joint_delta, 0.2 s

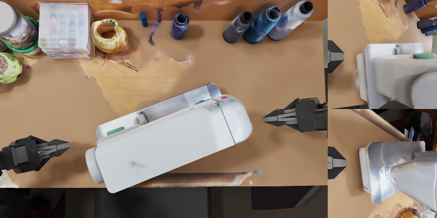R joints -4 -52 12 -75 -10 -28 84, 329 -321 107, -9 75 -66, 98 18 8, 0. L joints 32 31 15 -119 -6 9 -75, 258 238 108, 17 -73 -66, -97 -24 1, 0. Camera 310 0 854, 6 -4 -100, -1 -100 4

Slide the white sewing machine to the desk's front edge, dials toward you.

R603474459424487563421500 L443525456573502425483500
